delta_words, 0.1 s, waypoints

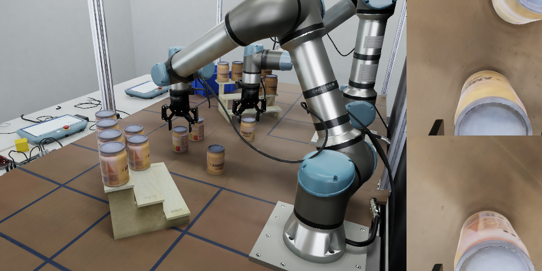R 197 511 1274, 0 100 0, 97 0 26, 82. L -90 507 1169, 0 100 0, 97 0 -25, 82. Camera 593, 0 41 91, 100 0 0

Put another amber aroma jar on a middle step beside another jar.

R down 14 tipaway 0 open 1 L down 18 cw 1 open 1
